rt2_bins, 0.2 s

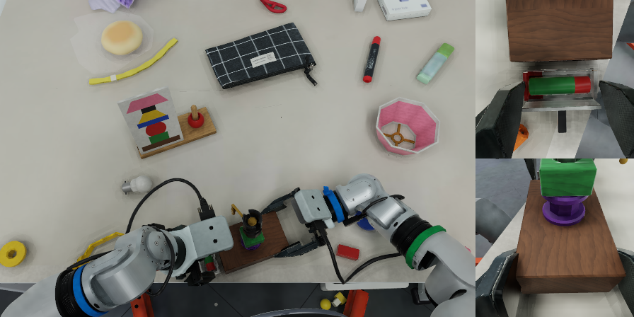R 235 -52 23, -17 92 -36, 98 19 1, 70. L 211 66 32, 7 -42 -91, -99 -17 0, 59. Camera 76 32 671, 43 -7 -90, -15 -99 0

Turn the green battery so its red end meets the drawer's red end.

0 128 128 128 128 128 128 76 128 128 128 128 128 129 197
